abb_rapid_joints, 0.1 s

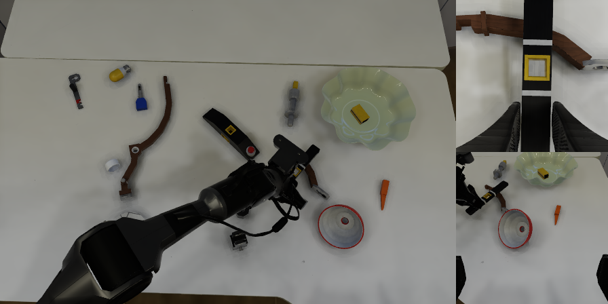R joints 5 -1 -26 -1 63 0, 105 -299 236, 85 9 -51, 9 -100 -2, 100. L joints -50 135 -104 4 35 -16, 377 -117 46, 32 -35 -88, -59 -80 10, 22. Camera 106 -16 863, 38 3 -93, 9 -100 0
T_ROB_R: MoveAbsJ [5.2,-0.6,-26.0,-0.9,63.4,0.5], vmax, fine, tool0;
T_ROB_R: g_MoveTo 99.5;
T_ROB_L: MoveAbsJ [-49.7,134.8,-103.8,3.6,34.8,-16.2], vmax, fine, tool0;
T_ROB_L: g_MoveTo 21.9;

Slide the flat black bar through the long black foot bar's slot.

T_ROB_L: MoveAbsJ [-49.9,134.1,-104.2,3.6,35.5,-16.1], vmax, fine, tool0;
T_ROB_L: g_MoveTo 0.0;
